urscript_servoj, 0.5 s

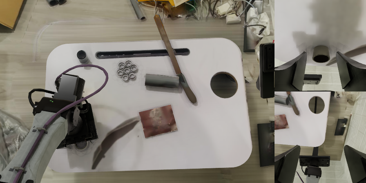R joints -11 86 110 -87 -6 -10, 278 -292 301, 47 1 -88, 2 -100 0, 87. L joints -15 97 56 -50 0 -23, 230 173 19, 0 0 -100, 13 -99 0, 60. Camera 119 23 930, 25 -3 -97, -10 -99 0
servoj([-0.1836, 1.4977, 1.9178, -1.5128, -0.0990, -0.1810]) # right
rq_move(0) # right
servoj([-0.2622, 1.6883, 0.9792, -0.8640, 0.0003, -0.3988]) # left
rq_move(80) # left

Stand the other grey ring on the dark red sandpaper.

servoj([-0.1615, 1.7488, 1.2819, -1.1006, 0.0016, -0.4921]) # left
